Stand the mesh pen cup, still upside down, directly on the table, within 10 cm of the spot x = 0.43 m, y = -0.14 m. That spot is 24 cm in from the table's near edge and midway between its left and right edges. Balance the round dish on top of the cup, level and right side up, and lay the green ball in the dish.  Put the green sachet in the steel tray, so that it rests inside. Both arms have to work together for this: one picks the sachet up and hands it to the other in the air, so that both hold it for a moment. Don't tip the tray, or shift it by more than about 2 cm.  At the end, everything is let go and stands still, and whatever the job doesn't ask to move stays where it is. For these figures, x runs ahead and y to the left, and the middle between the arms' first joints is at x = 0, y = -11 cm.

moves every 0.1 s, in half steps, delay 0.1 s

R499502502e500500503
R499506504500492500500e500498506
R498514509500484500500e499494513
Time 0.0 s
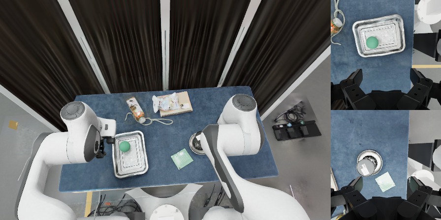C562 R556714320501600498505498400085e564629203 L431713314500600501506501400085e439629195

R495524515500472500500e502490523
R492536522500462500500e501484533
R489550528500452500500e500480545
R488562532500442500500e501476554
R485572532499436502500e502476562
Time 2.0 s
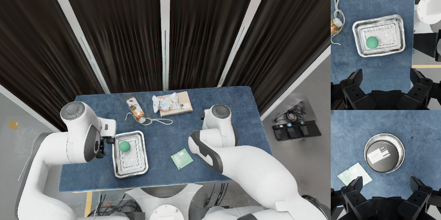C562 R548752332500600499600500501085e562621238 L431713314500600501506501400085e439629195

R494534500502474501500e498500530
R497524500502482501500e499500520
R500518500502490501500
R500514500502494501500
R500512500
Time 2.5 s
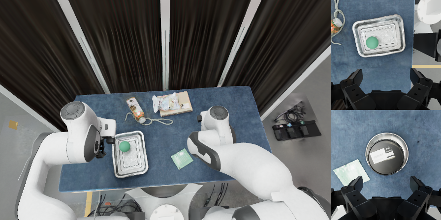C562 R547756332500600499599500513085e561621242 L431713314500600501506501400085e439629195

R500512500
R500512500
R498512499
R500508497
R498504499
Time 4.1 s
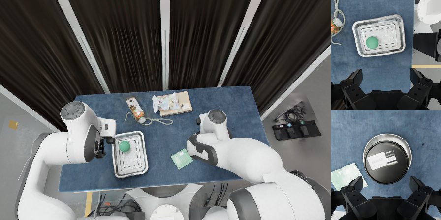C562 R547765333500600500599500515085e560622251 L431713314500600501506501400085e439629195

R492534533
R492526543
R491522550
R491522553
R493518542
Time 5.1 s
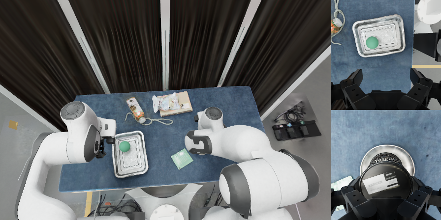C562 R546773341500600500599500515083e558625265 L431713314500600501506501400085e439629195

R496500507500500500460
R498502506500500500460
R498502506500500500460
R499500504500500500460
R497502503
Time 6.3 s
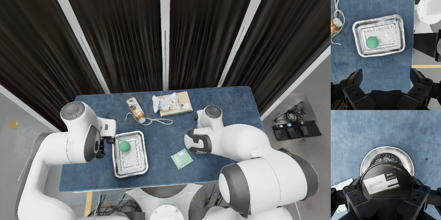C562 R545771343500600501599500516081e558625265 L431713314500600501506501400085e439629195

R435436505
R417452504
R405468505
R431480501496504499490
R432488505496506499490
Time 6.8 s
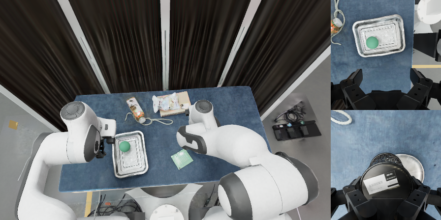C562 R533764346499600502598500518081e556624261 L431713314500600501506501400085e439629195

R433492510494506498490
R420494516494506498490
R437494512495506496490
R432492515497506497490
R432492515497506497490
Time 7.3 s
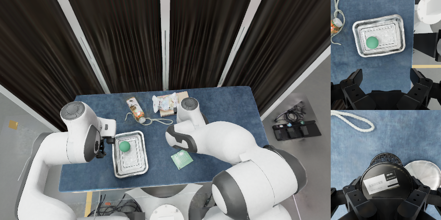C562 R518764348498600501598501518081e553625265 L431713314500600501506501400085e439629195

R423490518497504495490
R442490515497504495490
R443492517497504495490
R447492518497504495490
R450502518498504493490
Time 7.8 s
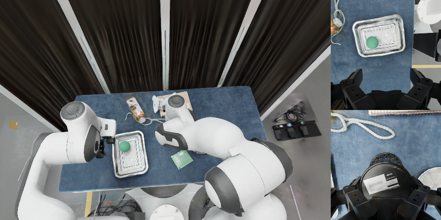C562 R504764351498600501598502517081e548628270 L431713314500600501506501400085e439629195

R454510516498504493490
R465512512498504493490
R482518508498504493490
R496518507500504494490
R505516507500504494490
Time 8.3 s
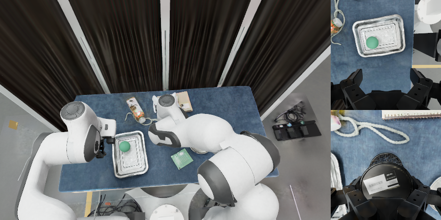C562 R496768352498600500598502517081e545631275 L431713314500600501506501400085e439629195

R508512507
R506508508
R508502509504504498490
R506502511504504498490
R508502509504504498490
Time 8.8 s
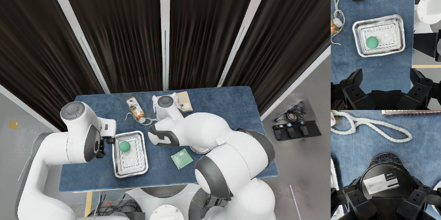C562 R496772352499600498599501517081e543633278 L431713314500600501506501400085e439629195

R508502509505504497490
R508500509505504497490
R508500509505504497490
R509498508
R509498508
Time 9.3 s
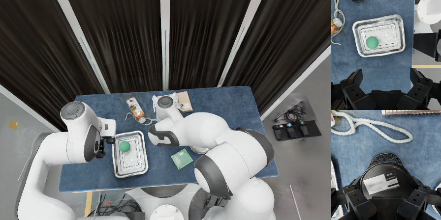C562 R495773352499600498599501517081e543633279 L431713314500600501506501400085e439629195

R509498508
R509498508
R509498505
R507498504
R504498501
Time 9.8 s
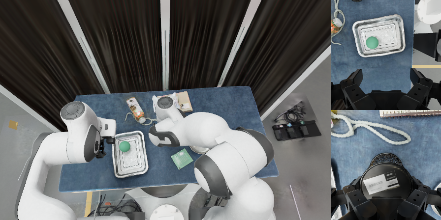C562 R496773353500600500599500516081e543634279 L431713314500600501506501400085e439629195

R503498500
R504498498
R504498498
R504498498
R504498498
R503498497
R503498497
R503498497
R503496497500500500514
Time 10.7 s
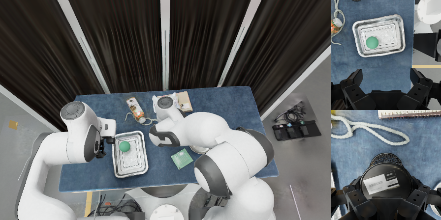C562 R496773353500600500599500515081e543634279 L431713314500600501506501400085e439629195

R501496496
R501468496
R500440497
R512420495
R528408490
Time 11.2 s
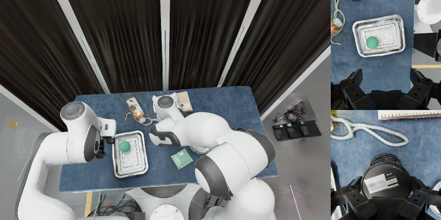C562 R497771354500600501599499515085e544633277 L431713314500600501506501400085e439629195

R557426480496500502500
R579452473493500505500
R595474466492498506500
R572488469493498505500
R570498471495498506500
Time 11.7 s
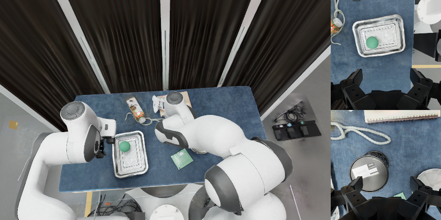C562 R508762353500600502599499513085e549628269 L431713314500600501506501400085e439629195

R566504473496498507500
R575508475498498509500
R555504482499498510500
R560510483499498510500
R560514483501496508500
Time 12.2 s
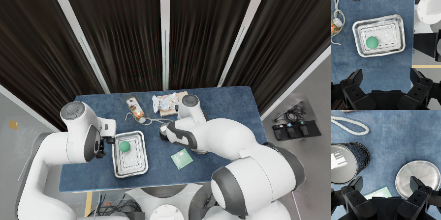C562 R522764350499600499599501512085e553626267 L431713314500600501506501400085e439629195

R570522484501496508500
R551516486501496508500
R556520488501498508500
R557524489501498508500
R567530487501498508500
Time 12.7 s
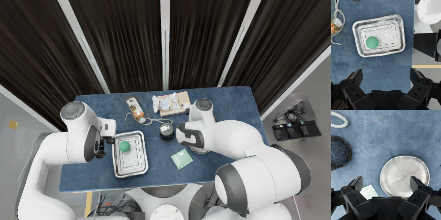C562 R535769347497600499599503512085e556626267 L431713314500600501506501400085e439629195

R550524491501498508500
R548526494501498508460
R545526497501498508460
R554534496501498508460
R559538496502498507468
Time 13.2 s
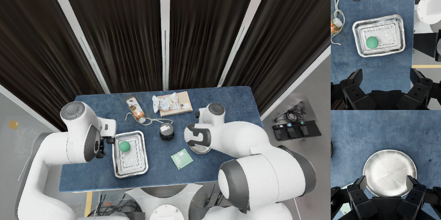C562 R546773344494600499599506510067e558626268 L431713314500600501506501400085e439629195

R558538497500498506478
R548534499500496506488
R536528502500496506500
R519520506500496506500
R515516505502496504500
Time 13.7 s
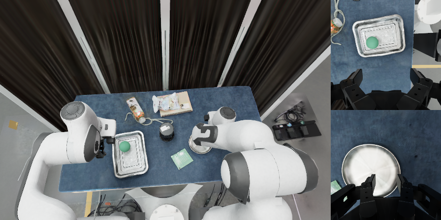C562 R557778342493600498599508510040e561627271 L431713314500600501506501400085e439629195

R512514505
R513514506
R515516505500498506500
R515516505
R516516506
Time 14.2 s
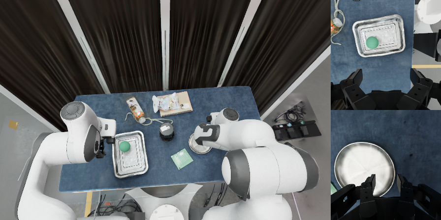C562 R560780342492600498599508510040e562628272 L431713314500600501506501400085e439629195

R512514508
R505512510
R499510510
R496508510
R495506512
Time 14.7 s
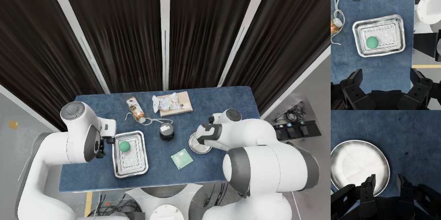C562 R562781341492600498599509510040e562628273 L431713314500600501506501400085e439629195

R495506512
R495506512
R495504512
R495504509
R498502506
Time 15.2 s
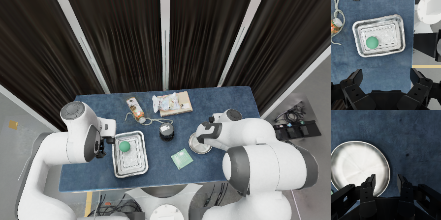C562 R562782342490600499599510511040e562629274 L431713314500600501506501400085e439629195

hold
hold
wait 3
R498508499
R497518497
R497524497
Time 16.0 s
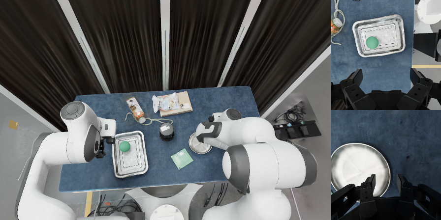C562 R562782343490599499599510511040e563629276 L431713314500600501506501400085e439629195

R497528497
R498524499
R502518501
R500512503
R502508504
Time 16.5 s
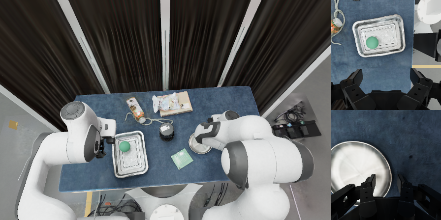C562 R561786342490599498599510511040e563631278 L431713314500600501506501400085e439629195

R500506503502500501481
R500504503502500501481
R500502503500500500484
R502502501500500500494
hold
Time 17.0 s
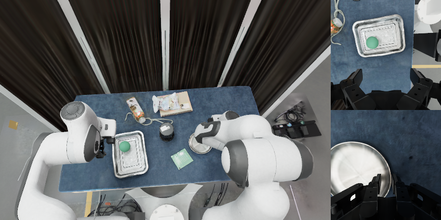C562 R561787342489599499599511511020e563631279 L431713314500600501506501400085e439629195

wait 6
R500500500500500500493
R500500500500500503493
R502498501499500510488
R501496498497500519492
R503494497495500533487
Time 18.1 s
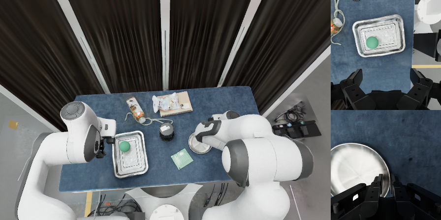C562 R561787343487599500599513511013e564631280 L431713314500600501506501400085e439629195

R504492495492500543487
R504490495492498552488
R503490497491498556489
R498486499493498557490 L502520507500490500500
R494482500491498559491 L505542512500482500500
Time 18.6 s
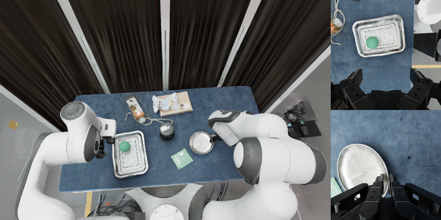C562 R563785342462593497592538509008e572632279 L431713314500600501506501400085e440629195

R492468503493496557493 L507562519500472500500
R490456505493496557494 L510578525500468500500
R471440512495498546495 L509586526500466500500
R453430518495498533500 L508586528500466500500
R451444513497498521500 L504564522500474500500
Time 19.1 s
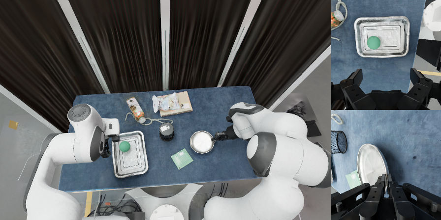C562 R563779343435576494576565508003e581635281 L432722317500600501521501402085e440626200

R439434513497496516500 L504554520500476500500
R431424509495498515497 L503548518500478500500
R427410511494498516497 L504550520500476500500
R441420507494500513497 L503542515500482500500
R437420506494500510497 L504552520500478500500
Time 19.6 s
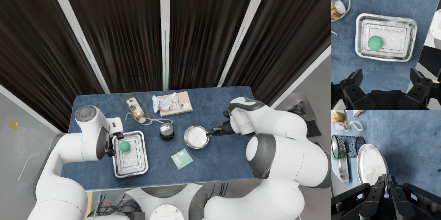C562 R554771347428570493569572510003e580634280 L433731319500600500534500406085e441624208

R431422506492498509497 L504562522502472501500
R423428507491496511497 L507574525502468501500
R416432509492492509497 L507582525500466500500
R414444510491490508497 L509586526500464500500
R414452510492488506497 L508586528500464500500
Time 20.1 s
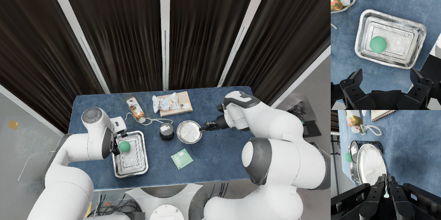C562 R543762351425566491565575512003e576632278 L434741322500600500548501412085e441622218

R416462512490486505497 L508586528500464500500
R416470512490484505497 L509586529498464499500
R414480513490484505497 L509586529500464497500
R417490513489482504497 L508584531500464497500
R441494507490486502497 L506562527501474498500
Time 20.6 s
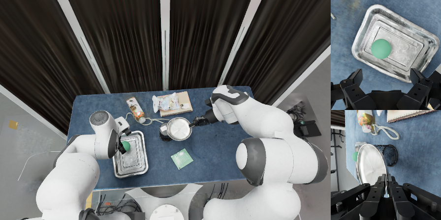C562 R528757355425565485562576518003e572632280 L435755326500600500565500424085e440621233

R448498505489486501497 L506556527500476500500
R456500505490486499497 L508550528500478500500
R456498505490486499497 L505548528500478500500
R465496501491488498497 L503540524502484501500
R469496499491488498497 L502536523502486501500
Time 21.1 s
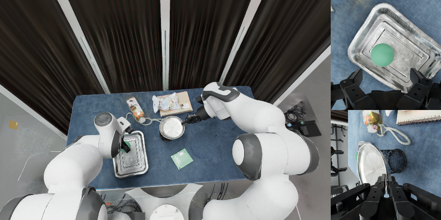C562 R519758358425564480560577522003e571635284 L436764328501600499576499434085e439622244

R474494496490490496497 L501532520502488501500
R477494496490490496497 L501530520502488501500
R476494495490490496497 L500528518502490501500
R476494495490490496497 L500528518502490501500
R477492493490490496497 L501528517502490501500
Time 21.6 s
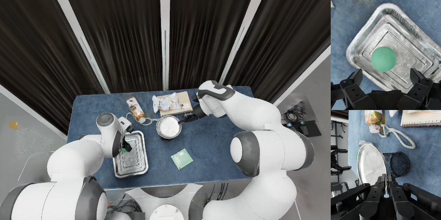C562 R515759360426564477559577524003e571637287 L437768330500600499580499440085e438623249

R477492493491492498497 L501528517502490501500
R484492491491492498497 L501522514502494501500
R489492488490494496497 L499516513
R495492488490496496497 L499512513
R496490486490496496497 L499508513
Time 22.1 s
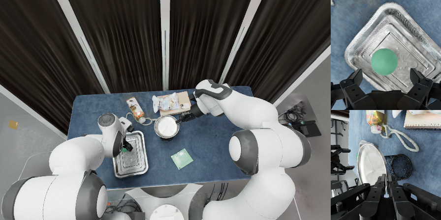C562 R512759361427564475558577526003e570638289 L437771331500600499582499443085e437624253

R496490486490496496497 L499508510
R496490486490496496497 L499508510
R496490489491496498497 L499508507
R497492492496496499497 L500506506
R500496494 L500504503
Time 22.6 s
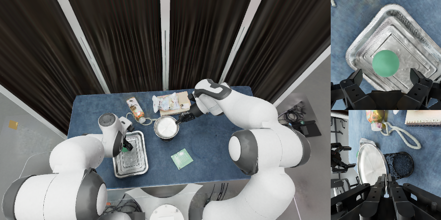C562 R511758359428563472559577524003e570638289 L437771332500600500582500443085e437624254

hold
hold
hold
hold
hold
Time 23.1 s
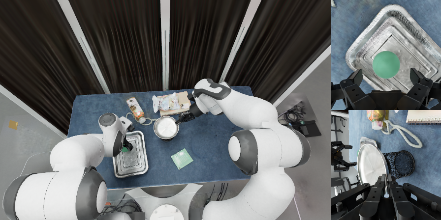C562 R511758359428563471559577524003e570638289 L437772332500600500582500443085e436624255

hold
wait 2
R499506504 L498522499
R498514511 L498544499
R498518511 L498566499
R498522514 L498582496
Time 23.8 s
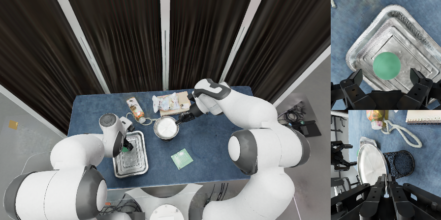C562 R511758359428563471559577524003e570638289 L437774333499600501582501443085e436625257

R497526513 L497578495
R497528513 L495570496
R498526511 L496546502
R499524513 L498526506
R499522513 L498512509
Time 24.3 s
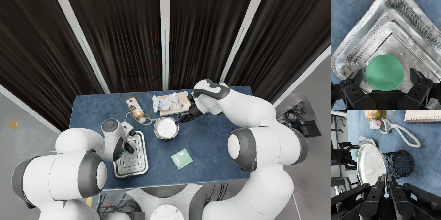C562 R511761359428563470558578523003e570640291 L437785331500600500582500443085e433629267

R498520514 L499506507
R498518514 L498504506500500500460
R498516514 L499504502500500500460
R499514513 L499504502500498500460
R499514513 L498504499500498500460
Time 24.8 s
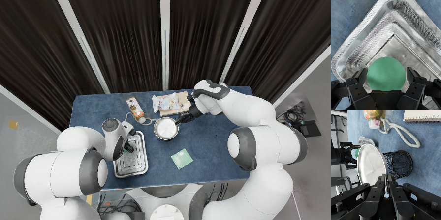C562 R511762359428562470558578522003e570640292 L437785332500600500582500443068e433630269

R501512511 L500502500498500499460
R499510507 L501502498498500499460
R499510504 L501502498498500499460
R499510502 L501500498498500499460
R499510502 L501500498498500499460
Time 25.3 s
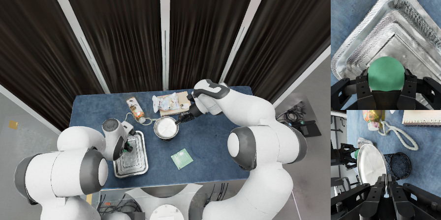C562 R511762360428563471558578524003e570641292 L437786332500600500583500444050e433630269

R499510502
R499510502
R499510502
R499508502
R499508502498502499527
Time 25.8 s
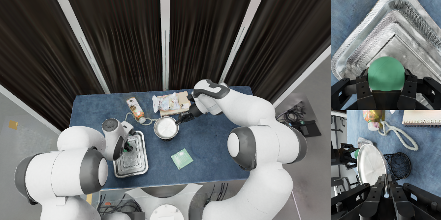C562 R511762360428563471558578524003e570641292 L437786332500600500583500444050e433630269

R500508503498502499527
R502506501498502499525
R503498500499500502515
R512480505500500500506 L497472497
R522468508 L497442497
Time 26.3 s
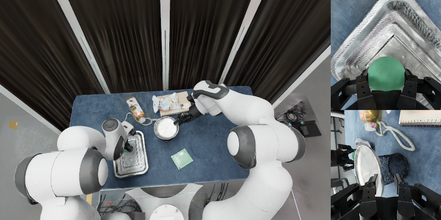C562 R511765361428563471559577523030e570642293 L437786332501600500582499443050e433630268

R526462509 L500414500502494501490
R530458505 L503388503503490503490
R531456501 L506376500505486504490
R525458493 L504398495505490504490
R519458475493506496500 L507402495503484503490
